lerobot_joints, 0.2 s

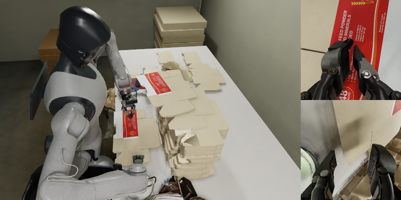R joints -142 -6 125 -114 -141 1 -56, 273 -246 41, 4 76 -64, 4 64 77, 50. L joints 156 23 -130 -136 28 -6 -14, 246 79 59, 13 -70 -70, -98 -18 0, 0. Camera 254 -909 996, 9 77 -63, 99 -12 0
{"right_j1.pos": -142.0, "right_j2.pos": -6.4, "right_j3.pos": 124.8, "right_j4.pos": -114.0, "right_j5.pos": -141.2, "right_j6.pos": 0.6, "right_j7.pos": -56.1, "right_grip.pos": 42, "left_j1.pos": 156.1, "left_j2.pos": 23.2, "left_j3.pos": -130.2, "left_j4.pos": -136.4, "left_j5.pos": 28.0, "left_j6.pos": -6.1, "left_j7.pos": -14.2, "left_grip.pos": 0}

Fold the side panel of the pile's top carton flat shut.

{"right_j1.pos": -142.3, "right_j2.pos": -5.5, "right_j3.pos": 124.0, "right_j4.pos": -113.5, "right_j5.pos": -141.0, "right_j6.pos": 1.4, "right_j7.pos": -55.2, "right_grip.pos": 41, "left_j1.pos": 155.0, "left_j2.pos": 25.0, "left_j3.pos": -127.7, "left_j4.pos": -135.8, "left_j5.pos": 28.1, "left_j6.pos": -4.9, "left_j7.pos": -12.4, "left_grip.pos": 0}
